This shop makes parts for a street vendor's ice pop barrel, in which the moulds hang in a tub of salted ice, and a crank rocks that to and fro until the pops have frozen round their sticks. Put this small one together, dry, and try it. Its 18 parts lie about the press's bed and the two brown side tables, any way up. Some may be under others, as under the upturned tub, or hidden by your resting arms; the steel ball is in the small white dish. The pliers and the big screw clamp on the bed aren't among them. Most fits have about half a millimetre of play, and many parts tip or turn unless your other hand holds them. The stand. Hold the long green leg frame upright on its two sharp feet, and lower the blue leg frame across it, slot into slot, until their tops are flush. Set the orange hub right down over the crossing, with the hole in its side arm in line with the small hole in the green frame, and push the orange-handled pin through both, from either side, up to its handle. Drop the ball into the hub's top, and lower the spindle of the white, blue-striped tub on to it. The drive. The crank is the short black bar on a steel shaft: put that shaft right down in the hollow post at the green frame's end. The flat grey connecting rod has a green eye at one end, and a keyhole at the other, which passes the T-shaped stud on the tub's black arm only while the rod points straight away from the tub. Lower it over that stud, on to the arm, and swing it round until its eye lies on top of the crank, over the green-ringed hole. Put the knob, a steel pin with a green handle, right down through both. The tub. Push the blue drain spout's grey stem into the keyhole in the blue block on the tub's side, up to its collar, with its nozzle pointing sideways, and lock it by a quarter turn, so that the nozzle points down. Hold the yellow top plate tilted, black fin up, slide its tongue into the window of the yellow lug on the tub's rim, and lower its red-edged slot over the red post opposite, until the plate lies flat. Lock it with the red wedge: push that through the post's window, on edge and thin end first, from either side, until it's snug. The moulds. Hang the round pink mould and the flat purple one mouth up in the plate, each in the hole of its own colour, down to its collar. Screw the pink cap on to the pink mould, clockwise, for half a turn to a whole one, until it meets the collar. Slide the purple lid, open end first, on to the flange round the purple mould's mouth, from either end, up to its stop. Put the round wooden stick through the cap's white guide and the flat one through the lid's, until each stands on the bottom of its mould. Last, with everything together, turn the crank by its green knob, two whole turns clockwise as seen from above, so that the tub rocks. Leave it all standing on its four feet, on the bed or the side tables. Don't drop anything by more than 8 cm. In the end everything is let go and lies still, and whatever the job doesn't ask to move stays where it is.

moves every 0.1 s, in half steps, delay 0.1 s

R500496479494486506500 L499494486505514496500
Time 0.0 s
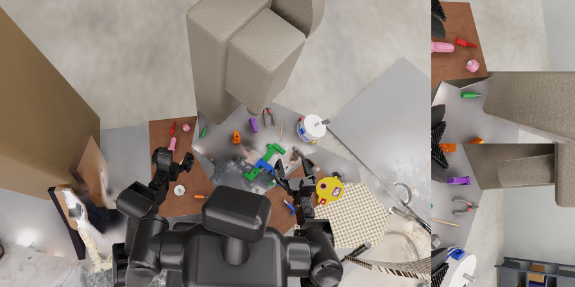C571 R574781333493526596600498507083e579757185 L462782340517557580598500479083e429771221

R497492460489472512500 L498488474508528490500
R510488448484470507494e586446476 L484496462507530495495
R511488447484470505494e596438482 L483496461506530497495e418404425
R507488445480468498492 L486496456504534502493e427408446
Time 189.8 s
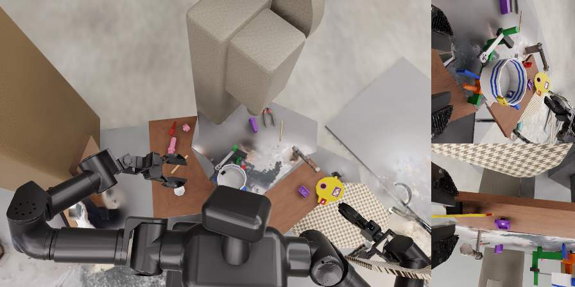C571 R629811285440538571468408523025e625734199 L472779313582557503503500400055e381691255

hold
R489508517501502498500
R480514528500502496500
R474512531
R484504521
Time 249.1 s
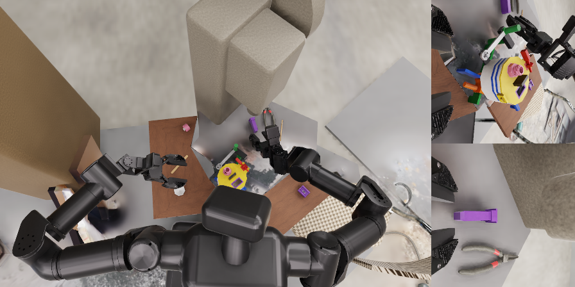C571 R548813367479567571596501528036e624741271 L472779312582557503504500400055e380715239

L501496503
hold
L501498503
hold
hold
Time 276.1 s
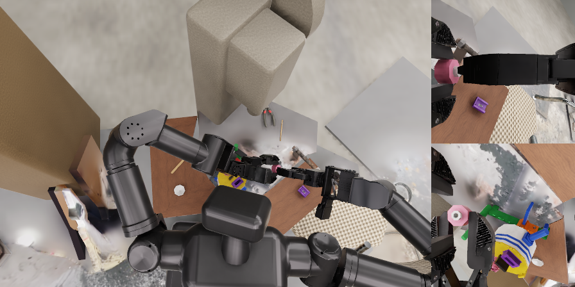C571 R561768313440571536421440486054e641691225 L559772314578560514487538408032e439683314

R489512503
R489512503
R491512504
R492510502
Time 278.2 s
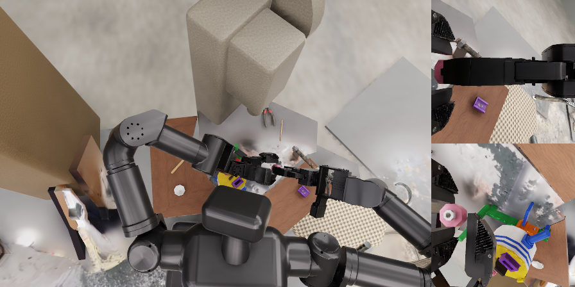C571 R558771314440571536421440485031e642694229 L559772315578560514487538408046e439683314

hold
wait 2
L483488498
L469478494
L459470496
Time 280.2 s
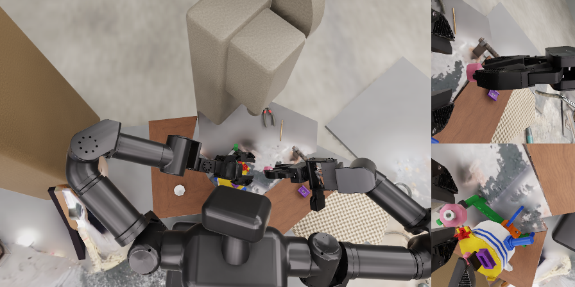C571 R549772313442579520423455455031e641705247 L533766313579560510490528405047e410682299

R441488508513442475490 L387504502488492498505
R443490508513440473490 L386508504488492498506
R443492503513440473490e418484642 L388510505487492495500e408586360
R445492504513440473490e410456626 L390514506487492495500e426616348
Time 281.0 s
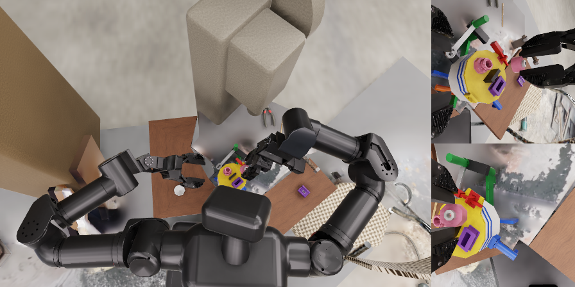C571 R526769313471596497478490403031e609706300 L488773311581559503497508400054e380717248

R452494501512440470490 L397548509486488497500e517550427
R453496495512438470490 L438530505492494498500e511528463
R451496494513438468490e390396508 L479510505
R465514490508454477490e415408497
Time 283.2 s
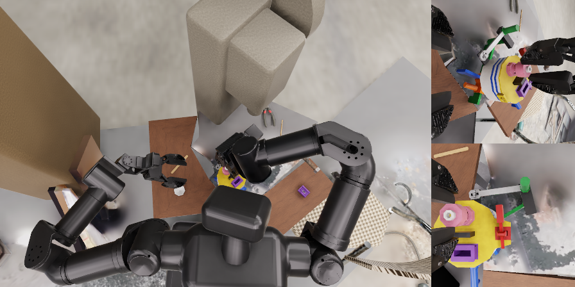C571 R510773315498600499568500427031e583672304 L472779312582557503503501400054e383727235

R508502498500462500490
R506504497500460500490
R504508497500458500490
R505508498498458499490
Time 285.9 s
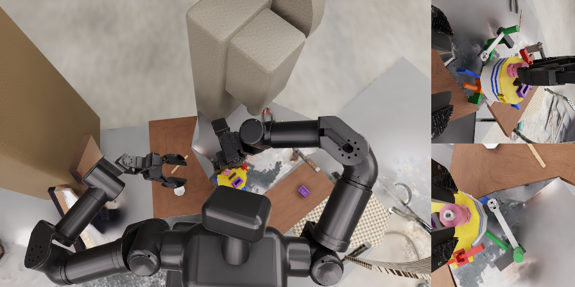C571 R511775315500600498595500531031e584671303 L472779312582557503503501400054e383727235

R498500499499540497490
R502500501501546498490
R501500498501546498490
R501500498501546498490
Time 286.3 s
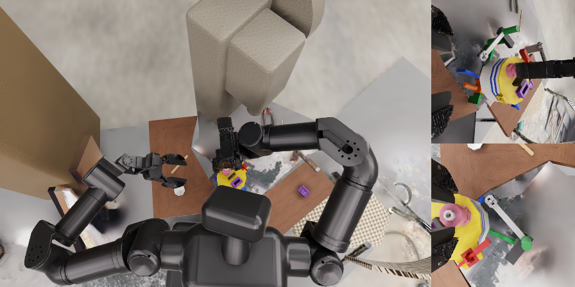C571 R510775315501600497600499505031e583670303 L472779312582557503503501400054e383727235

R501498498501546498490
R499498497503546499490
R499498497503544499490
R499498497500542500490
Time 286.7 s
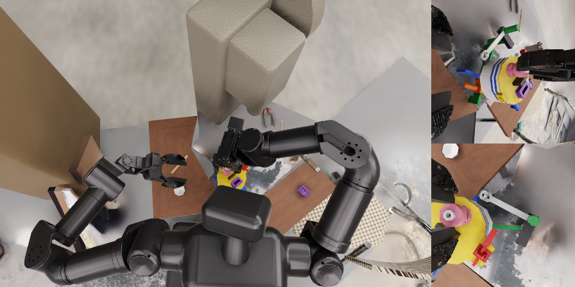C571 R510774315502600498596498471031e583668302 L472779312582557503503501400054e383727235

R499498497500542500490
R496498498503540499490
R496500498503540499490
R496500498500538500490e493518512
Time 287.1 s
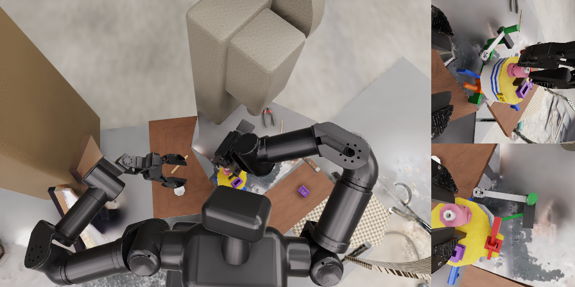C571 R511774315502600498582498442031e581667302 L472779312582557503503501400054e383727235

R496500498500538500490e494524515
R494504494500538500490
R495504497500536500490
R496502495500534500490
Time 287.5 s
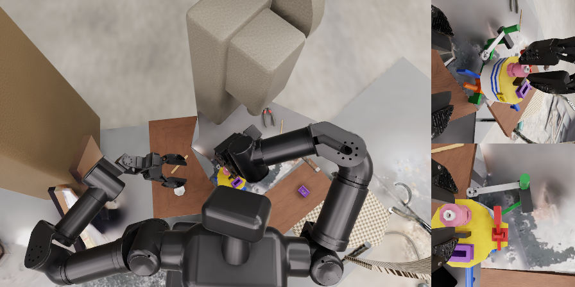C571 R511775315502600498563498422031e579670304 L472779312582557503503501400054e383727235

R497500496500536500490
R497498496500536500490
R496498498500536500490
R495498497500536500490
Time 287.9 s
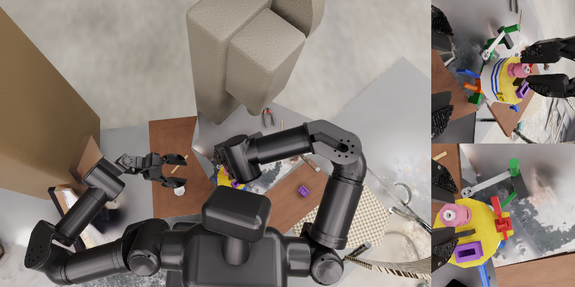C571 R511775314502600499540498408031e576674306 L472779312582557503503501400054e383727235

R494498499500536500490
R494500499500538500490
R494500499499540502490e478482495
R494500499497542501490e478458486
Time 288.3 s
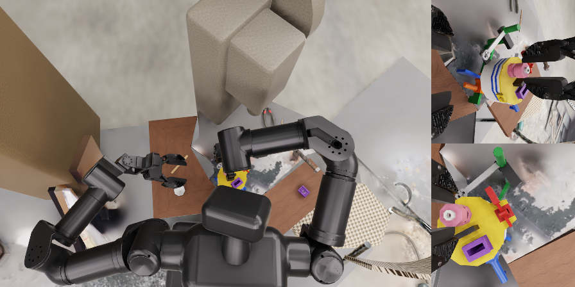C571 R510775314501600499514498401031e573678308 L472779312582557503503501400054e383727235

R503500506502546496490
R503500511504546497490
R503500511501544498490
R503502511501544498490
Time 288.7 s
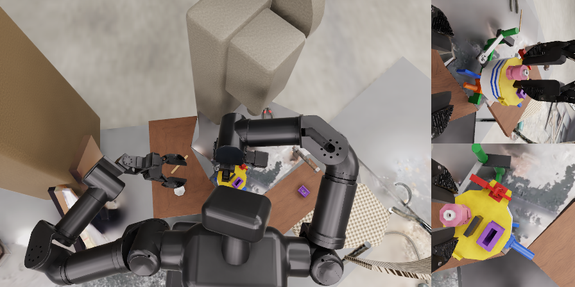C571 R510775313501600497482498402031e570671305 L472779312582557503503501400054e383727235

R502504508504546497490
R505506507504546497490
R506506506502546496490e513498498
R507504504502546496490e520506502
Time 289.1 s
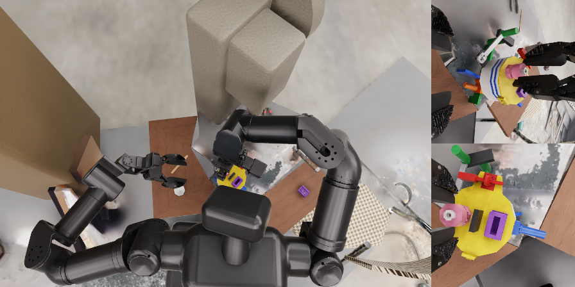C571 R509775314501600498451499413031e569666303 L472779312582557503503501400054e383727235

R504504502500546500490
R504504500501546498490
R506502501501546498490
R506502501501546498490e533512502
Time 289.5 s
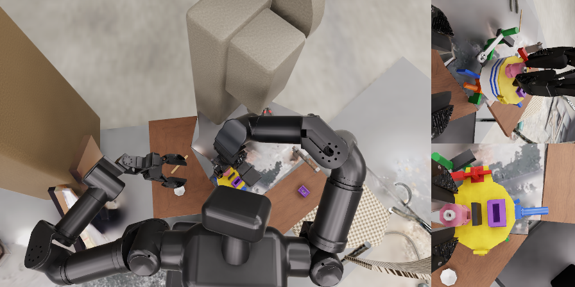C571 R509775314501600498424499434031e572666302 L472779312582557503503501400054e383727235

R506500501501546498490e542520507
R498502495500546500490
R497502494500546500490
R502500496499546497490e523508499
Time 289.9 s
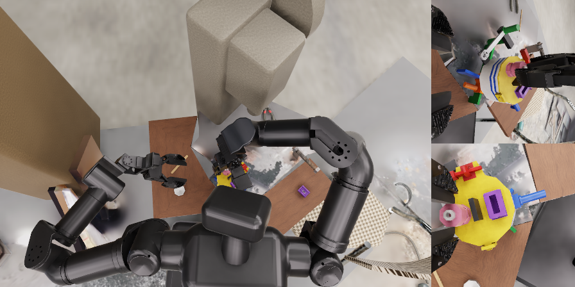C571 R510775315501600499407501464031e578667302 L472779312582557503503501400054e383727235

R505500496499546497490e526514503
R497504494499546502490
R497504494500544500490
R501502494501544498490
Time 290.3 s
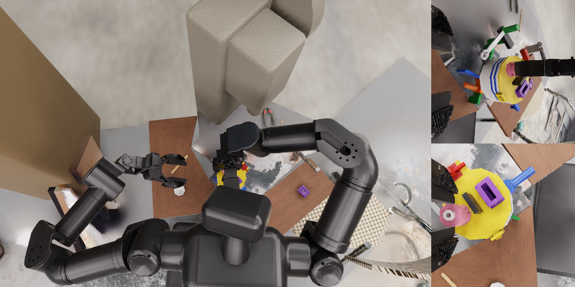C571 R510775315502600498400502498031e581667302 L472779312582557503503501400054e383727235

R499498493501544498490e510508503
R499496493500542500490e511514506
R495498493499542502490
R495500497500542500490
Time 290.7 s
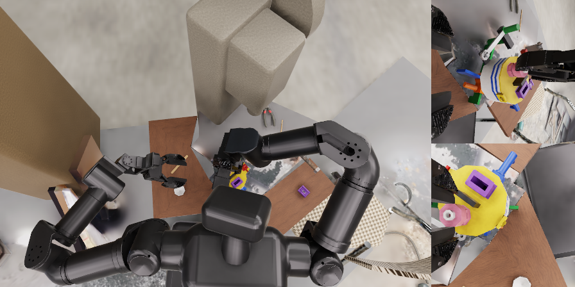C571 R511775315502600498405503531031e582668302 L472779312582557503503501400054e383727235

R495504497500542500490
R495504497500540500490
R496502495501540498490e495522513
R497502494501538498490e494528515
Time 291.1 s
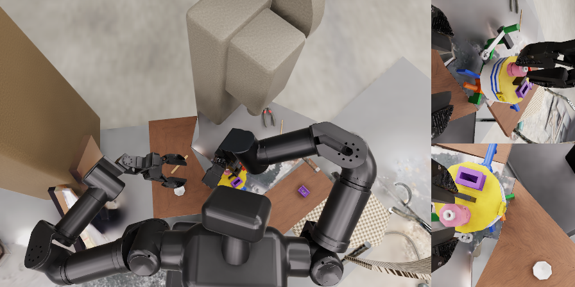C571 R510776315502600498419503559031e580668303 L472779312582557503503501400054e383727235

R495502493499538502490
R494500494499538502490
R496498495500538500490
R496498495500538500490
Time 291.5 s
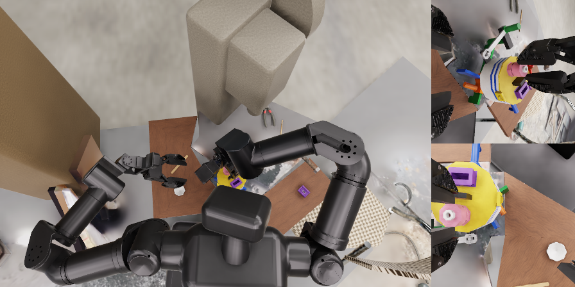C571 R511776315502600498439503579031e579673305 L472779312582557503503501400054e383727235

R493498496500538500490
R492498498499522502490
R492500498e499518506
R496502498
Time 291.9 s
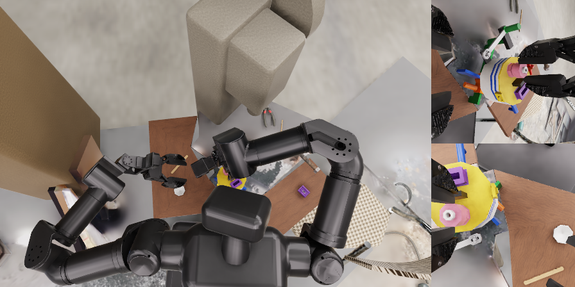C571 R510776315502600498456502590031e576677307 L472779312582557503503501400054e383727235

R497506496
R500500500
hold
hold
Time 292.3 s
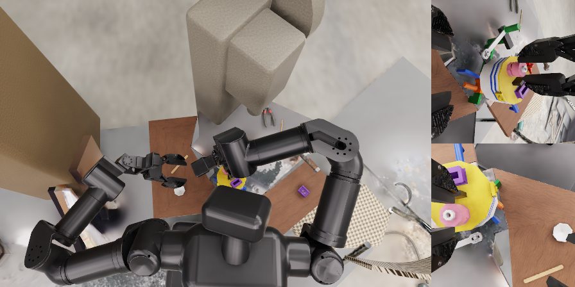C571 R510776315501600498456502590031e577678308 L472779312582557503503501400054e383727235

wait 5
R500500500501500498490
hold
R500502500501512498490
R500502500501522498490
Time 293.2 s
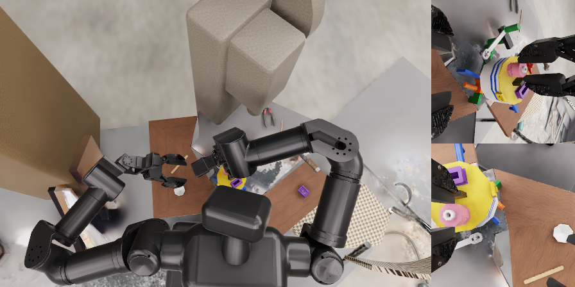C571 R510776315502600498458502591031e576678308 L472779312582557503503501400054e383727235

R496502500500526500490
R496500498500526500490
R496498498498526499490e480490498
R494498499498526499490e479472493
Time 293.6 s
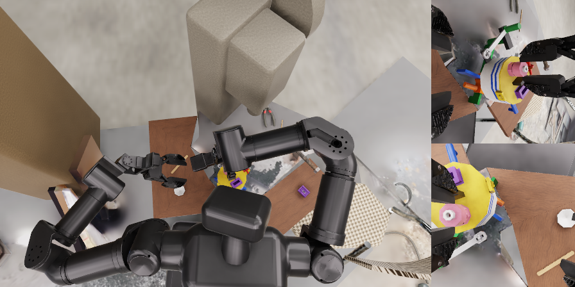C571 R511776315502600498475502597031e574682309 L472779312582557503503501400054e383727235

R501498507501528498490
R501498507503528499490
R499502506503528499490e483468489
R497506505503528499490e481460485
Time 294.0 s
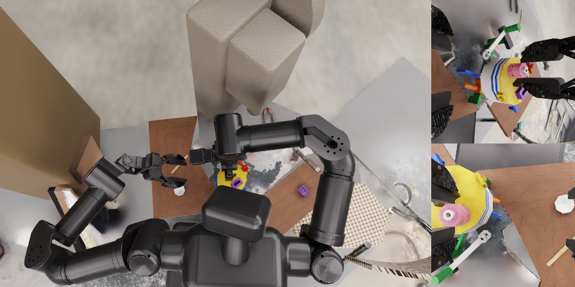C571 R510776314502600497494503600031e571679308 L472779312582557503503501400054e383727235

R504504509504528497490
R505504507501528498490
R503502506501528498490
R503502506502528496490
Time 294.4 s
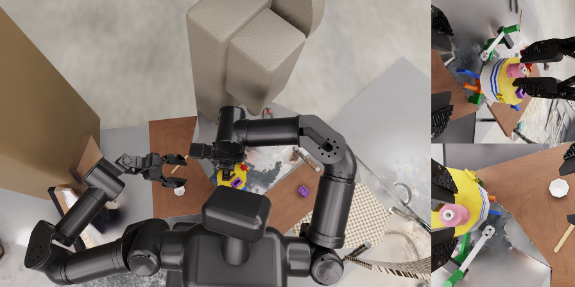C571 R510776314501600497515502599031e569673306 L472779312582557503503501400054e383727235

R504500505502528496490
R504500505501530498490
R503500506503532499490
R503502506504534497490e505498498
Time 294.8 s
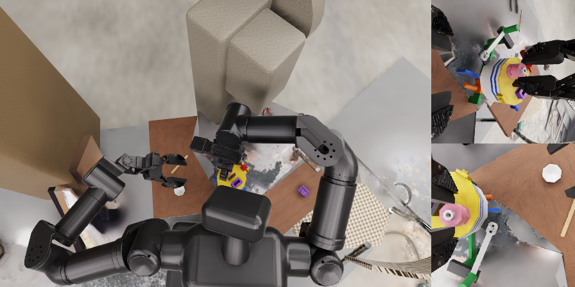C571 R510776314501600497536502593031e568669304 L472779312582557503503501400054e383727235

R503502506502538496490e509502500
R502506505501540498490
R503504506503524499490
R505504503501506498490e506504501
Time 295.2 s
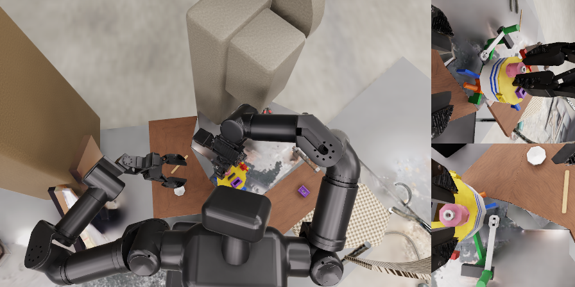C571 R510776315502600498559501581031e569668304 L472779312582557503503501400054e383727235

R504502500e504508505
R503500499
R500500500
hold
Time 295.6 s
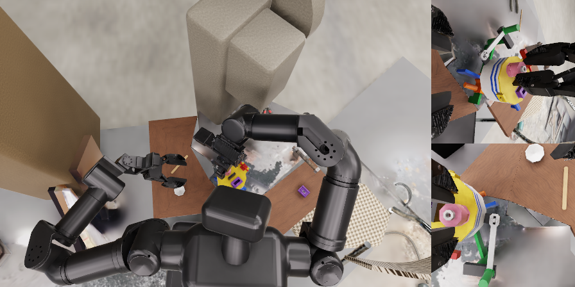C571 R510776315502600498560501580031e570668304 L472779312582557503503501400054e383727235

hold
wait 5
R500500500500500500516
R500500500500500500516
R500500500500500500514
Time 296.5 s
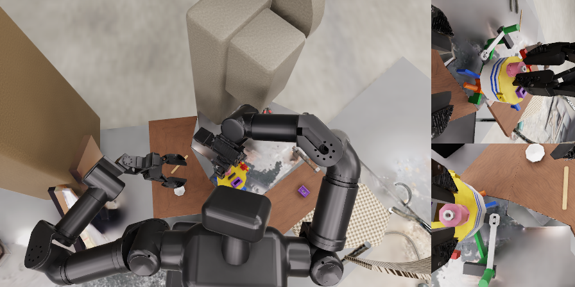C571 R510776315502600498560500580036e569668304 L472779312582557503503501400054e383727235

R500500500500500500507
hold
hold
hold
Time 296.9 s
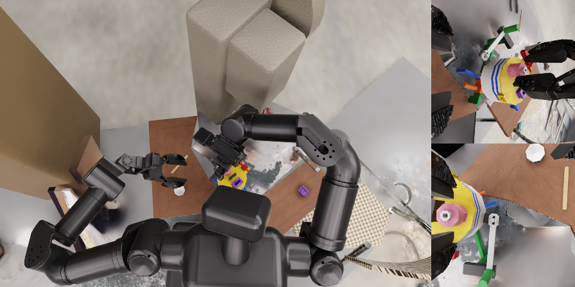C571 R510776315503600498560500580045e570668304 L472779312582557503503501400054e383727235

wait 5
R505500496502500505500
R508500493502502508500
R505500491501476507500
R499500493501450503500e512544520
R494498490496442503500e504556525
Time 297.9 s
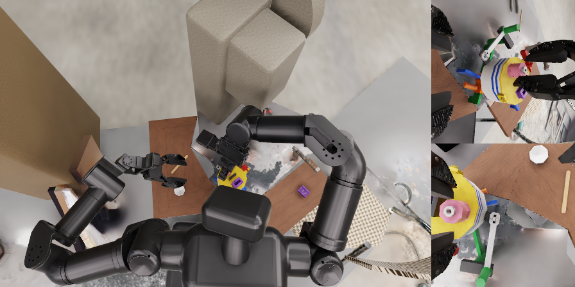C571 R512777315500600500550500587046e574670305 L472779312582557503503501400054e383727235

R490498492495444504500
R489494494498444504500
R491496491498442504500
R492496486498442504500
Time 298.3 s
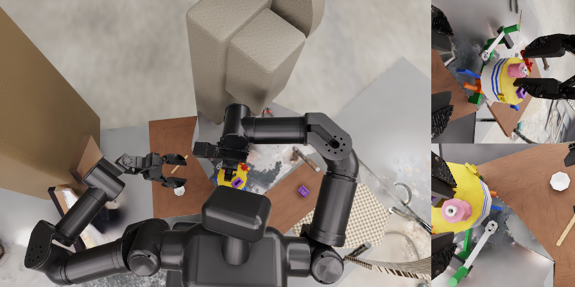C571 R512777316500600500510500600046e575680309 L472779312582557503503501400054e383727235

R491498484496442503500e516502500
R491498484496440503500e519448483
R507496492501436498500
R516500491502438496500
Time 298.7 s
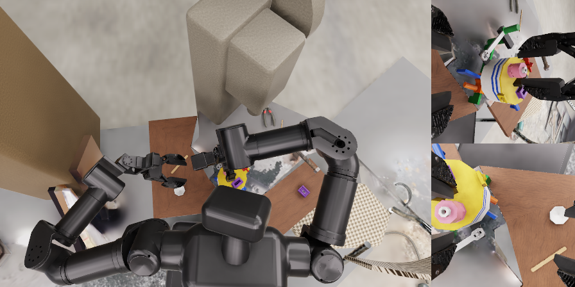C571 R509776315498600499469500595046e578682309 L472779312582557503503501400054e383727235

R513502493501440498500
R512502495501442498500
R511502497501442498500
R509502496498442499500
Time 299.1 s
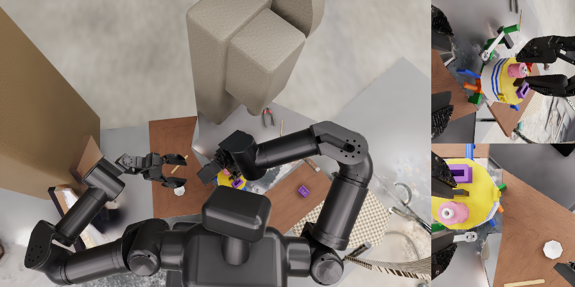C571 R510776315498600500431499572046e582674305 L472779312582557503503501400054e383727235

R509502496498444499500
R507502499500444500500
R504500500500444500500
R506500501500444500500
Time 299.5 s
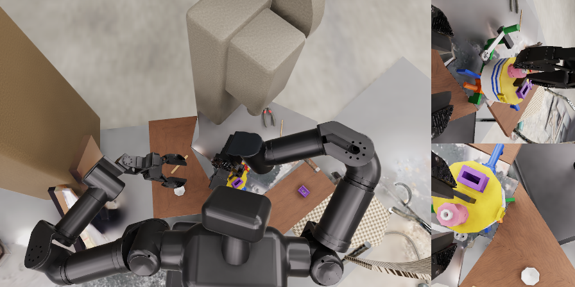C571 R510777314498600499407499537046e586672303 L472779312582557503503501400054e383727235

R505500503500444500500e516518504
R505500503500444500500e511522506
R498500499499444502500
R499498502500468500500
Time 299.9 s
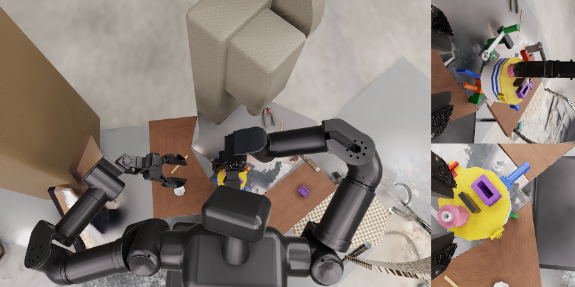C571 R511777314499600499400499495046e588674304 L472779312582557503503501400054e383727235

R499498502500492500500
hold
hold
R498500499500500500460
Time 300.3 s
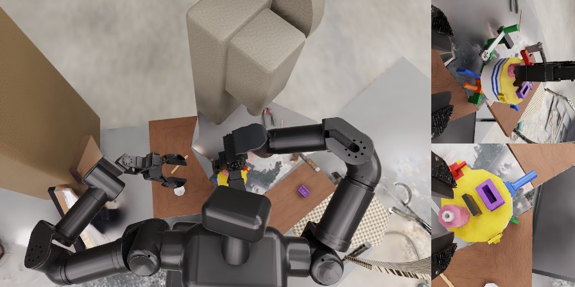C571 R511777314499600499401499486046e588675304 L472779312582557503503501400054e383727235

R498500499500500500460
R499500497500500500463
R501500498500500500470
R500500500500500500470
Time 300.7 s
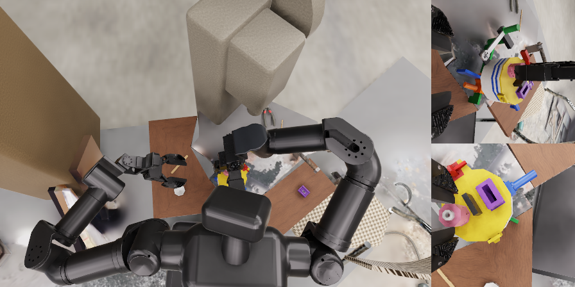C571 R511777314499600499401499486031e588675304 L472779312582557503503501400054e383727235

R500500500500500500470
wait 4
R497500501499500497490
R495504502499500493490
R495508502498518495490
R497506501499538497490
R502504496501546498490
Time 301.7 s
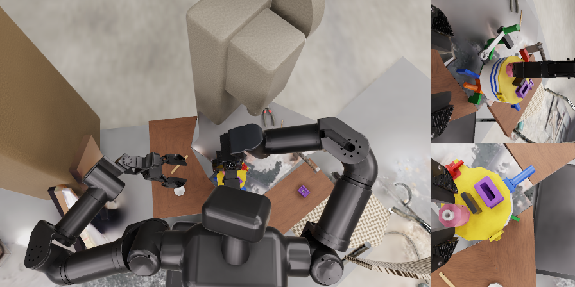C571 R510777315501600499400501496031e585675305 L472779312582557503503501400054e383727235

R503500495501546498490e506506501
R503496495501544498490e505508503
R500498496498544499490
R499500497500542500490
